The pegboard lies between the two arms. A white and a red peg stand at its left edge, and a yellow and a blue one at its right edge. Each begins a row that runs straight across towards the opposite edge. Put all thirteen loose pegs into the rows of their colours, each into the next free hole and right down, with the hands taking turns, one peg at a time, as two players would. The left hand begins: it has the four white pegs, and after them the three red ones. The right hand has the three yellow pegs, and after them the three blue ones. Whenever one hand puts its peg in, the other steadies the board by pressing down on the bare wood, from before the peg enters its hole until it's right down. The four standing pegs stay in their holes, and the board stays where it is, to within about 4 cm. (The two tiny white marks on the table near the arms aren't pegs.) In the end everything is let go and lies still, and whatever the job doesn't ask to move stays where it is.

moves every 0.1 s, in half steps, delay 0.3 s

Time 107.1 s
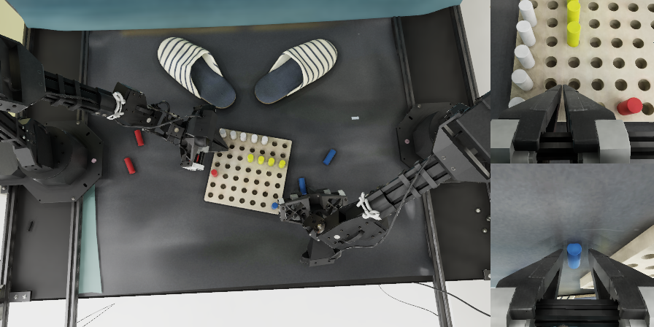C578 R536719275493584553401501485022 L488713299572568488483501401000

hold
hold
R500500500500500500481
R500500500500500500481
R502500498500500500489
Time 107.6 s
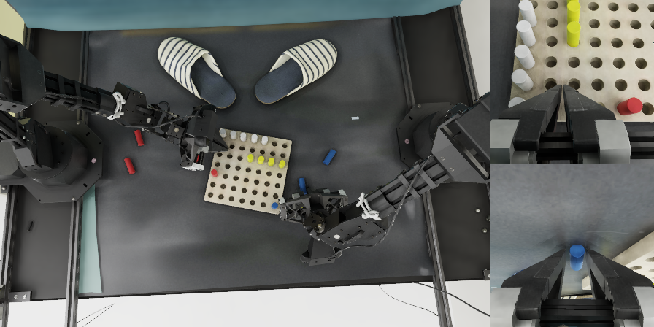C578 R536719275493584554401501485018 L488713299572568488483501401000

R500500500500500500489
R500498500500500500489
R500476500
R500450500
R494412496488506503490 L500500500
R487388491476510506490 L500504500
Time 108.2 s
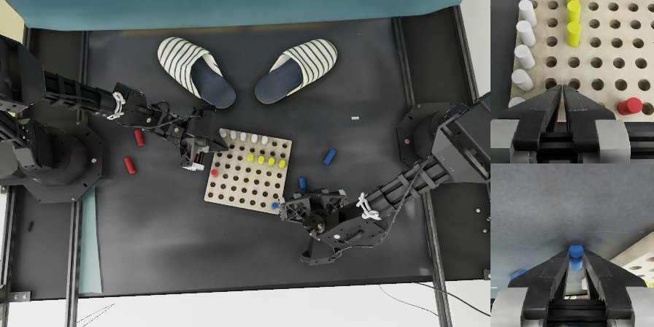C578 R536719276493584554401502486011 L488713299572568488483501401000

R473386486449522515490 L500504502
R465394484428534522490 L498506500
R453428481410550532490 L498508500
R447460477399562540490 L498512498
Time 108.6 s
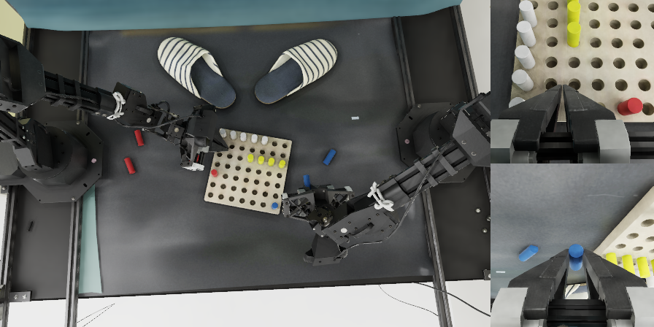C578 R537707275496588547401501489011 L488713299572568488483501401000

R444482474401570546490 L496514500
R442486474407576548490 L496512500
R439484476421580547490 L496512500
R437482478433582546490 L496510500
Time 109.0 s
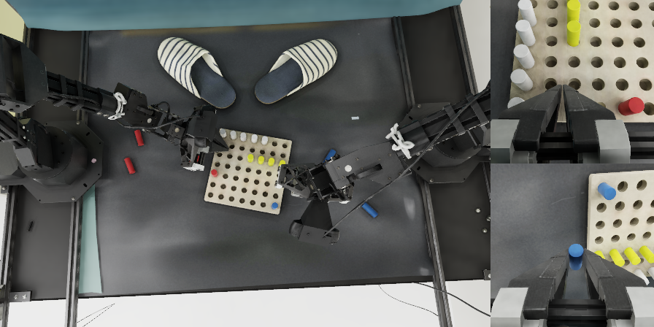C578 R529696272485599500404486524011 L488714299572568488483501402000

R439484484449582543490 L496510500
R441484486459582542490 L496512500
R451486477472564534490 L494512500
R467494484489548521490 L494512500
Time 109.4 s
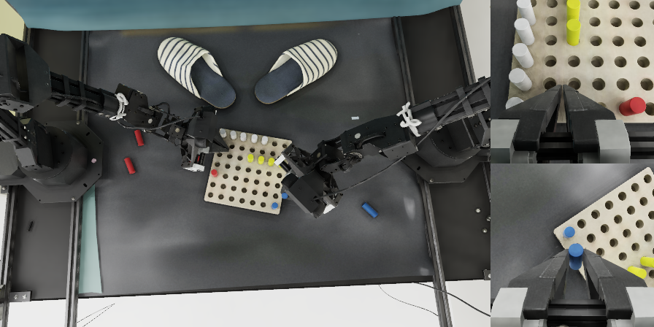C578 R519695270451583472433485573011 L488714299573568488483501402000

R466500492491556517490 L494512500
R466500494491562513490 L494512502
R463492488493558516490 L494510500
R471492484495542512490 L494512502
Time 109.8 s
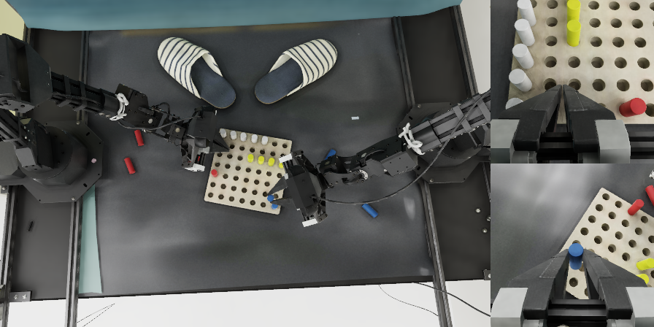C578 R511693269428568485467487594011 L489714299573567488483501402000

R479494487497530510490 L494512502
R489510489500516506490 L494512500
R497522488500506504490 L494510502
R501534488 L494512500
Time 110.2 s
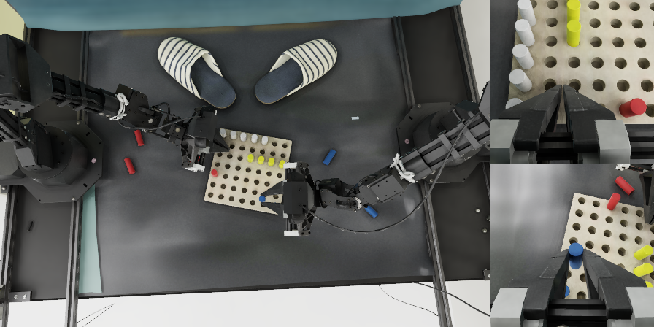C578 R507694269422563507499488599011 L489714299573567488483501401000

R505544488 L494512500
R507538488 L492512499
R507526488 L492512499
R503510490 L494510500
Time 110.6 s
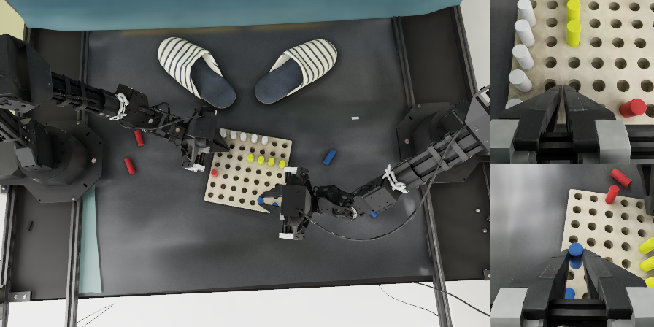C578 R507699269422562511505490599011 L489714299573567488483501401000

R501502492 L494510500
R501498492 L494510500
R500498494 L494512502
R501498492 L494512500
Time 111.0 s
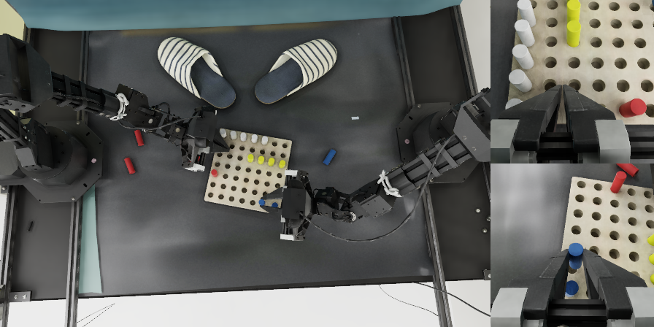C578 R508704268422562511505489599011 L489714299573567488483501401000

R501496492 L492512499
R500498494 L494510500
R498498496 L494512500
L492512499
L494512500
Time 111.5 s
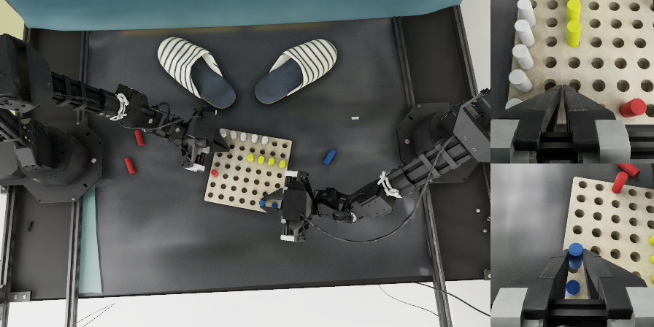C578 R508704268422561510504489599011 L489714299573567488483501401000

L494512500
R504506500500500496490 L492512499
R508512501501500492490 L494510500
R508514501501500492490 L492512501
R506516498 L494510500
R502510500 L494512500
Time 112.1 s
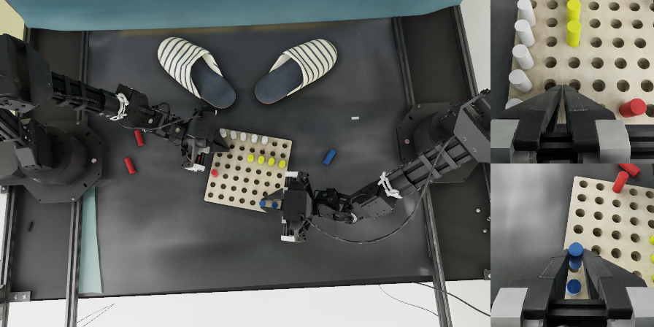C578 R509704268422562510504488599011 L489714299573567488483501401000

R500506500 L494512500
L492512501
L492512499
L494510500
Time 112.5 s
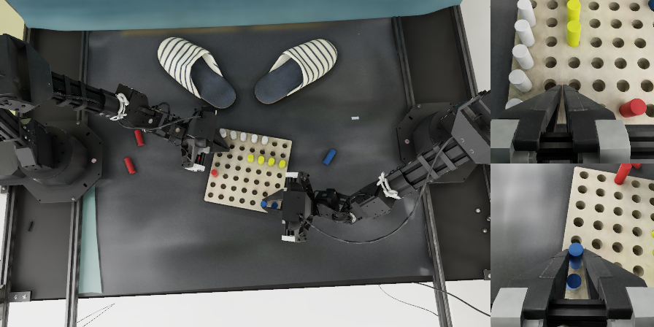C578 R509706268424564511504488599011 L489714299573567488483501401000

L492512499
L494510500
L494512500
L492512499
L494510500
L492512499
R500502496 L492512499
R499504492498496500490 L492512499
R496510494 L492512499
R496512494500496502490 L494510500
R500514500504498500490 L494510500
R502512506506502498490 L494510502
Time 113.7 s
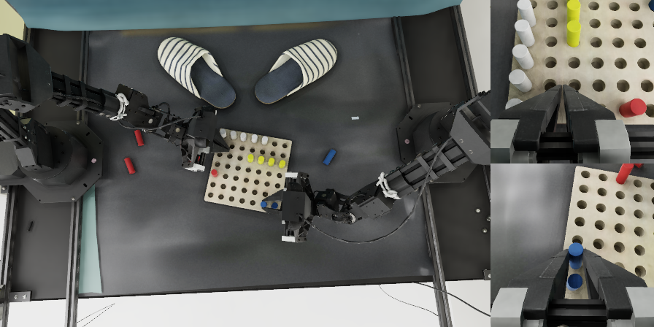C578 R509707267424564510503488599011 L489714299573567488483501402000

R502506504 L494510502
L492512501
L494510500
L492512499
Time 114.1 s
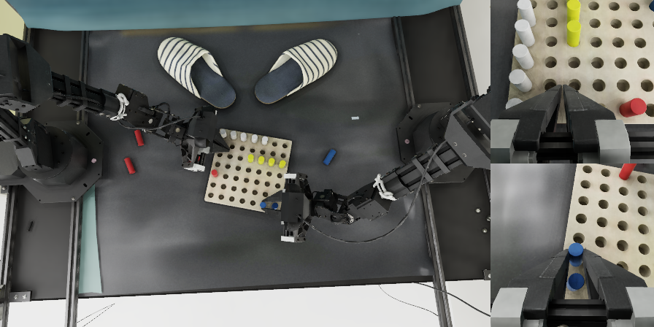C578 R509709267424564510503488599011 L489714299573567488483501402000

L492512499
L492510501
L492512501
L494510500
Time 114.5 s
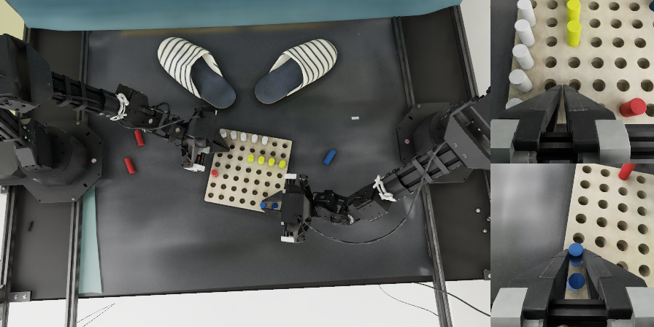C578 R509709267424564511503487599011 L489714299573567488483501402000

L492512501
L492512499
L492510499
R500500502500500500517 L492510499
R500500502500500500517 L494510502
R498500502500500500514 L494512502
L494510500
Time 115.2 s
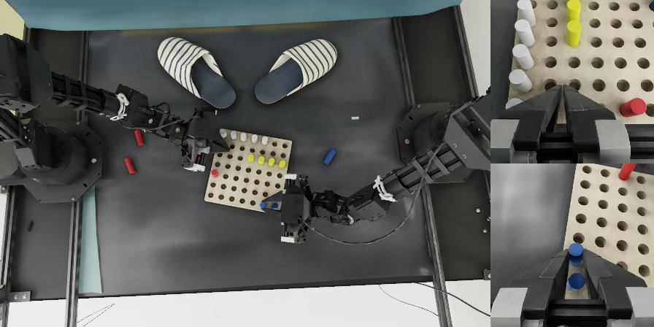C578 R509709267424564511503487599013 L489714299573567488483501402000

L492512499
L492512499
L492512501
R500486500 L494490500
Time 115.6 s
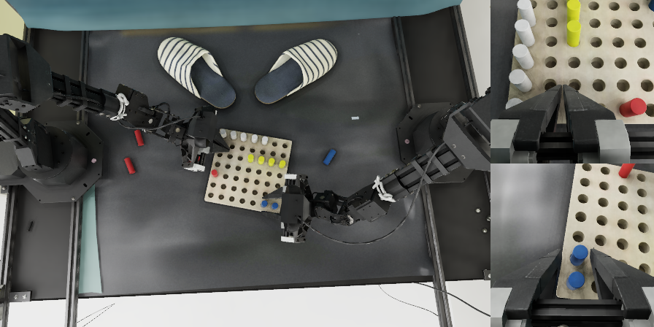C578 R509710267424564511503486599027 L489714299573567488483501402000

R500476500 L492472499498500502500
R498456502 L486448501508502501500
R498442500 L482430505518504499500
R498450504494504504500 L457446507536508506514
R499466508492506501500 L437472508551514515507
R505478516490508499494 L411490506566524530507
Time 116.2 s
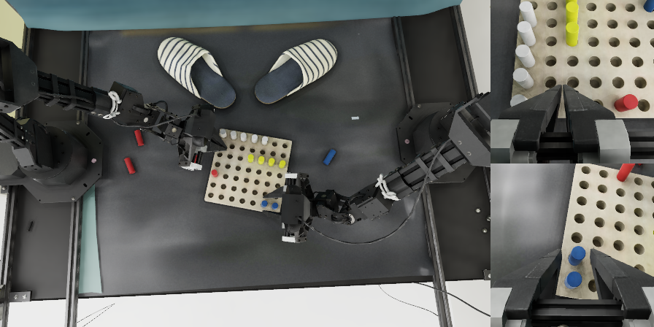C578 R510707268425565511502485599027 L487710299572569489483503402000

R510486527488512497494 L393498511574528541500
R514490533486516495491 L383498515573534551508
R516494533486516495494 L379500514566534558506
R516494531486514495491 L377500514558534568509
